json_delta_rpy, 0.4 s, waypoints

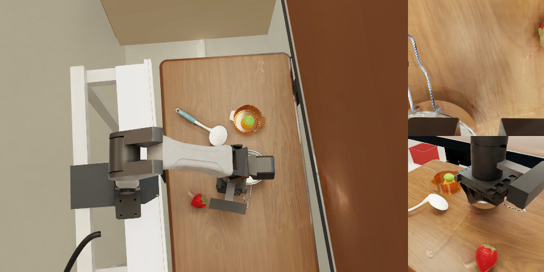R 298 27 42, 1 0 -100, -97 25 -1, 5. Camera 200 -189 1298, 2 23 -97, 100 -8 0

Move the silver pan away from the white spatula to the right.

{"arm": {"position": {"x": -6.3, "y": 0.3, "z": -18.5}, "rotation": {"roll": -0.4, "pitch": 1.5, "yaw": -1.3}, "grip": 0.00}}
